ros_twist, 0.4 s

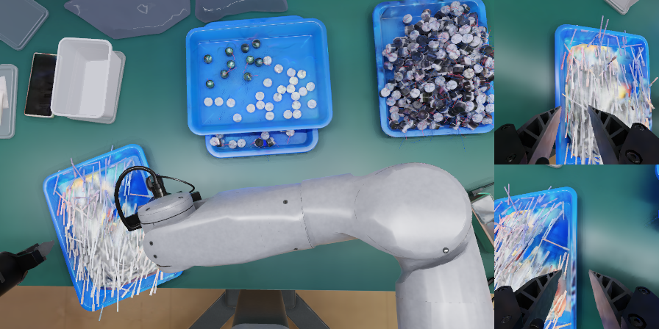R 284 205 113, 14 32 -94, 34 -90 -26, 33. L 191 446 115, 31 -15 -94, 33 -91 26, 33. Camera 301 0 851, 9 4 -100, 0 -100 -4

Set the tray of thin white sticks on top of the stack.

right_twist: {linear: {x: -0.010, y: 0.012, z: 0.000}, angular: {x: 0.00, y: 0.00, z: 0.00}}
right_gripper: {position: 0.034}
left_twist: {linear: {x: -0.010, y: 0.010, z: -0.002}, angular: {x: 0.00, y: -0.01, z: 0.01}}
left_gripper: {position: 0.034}
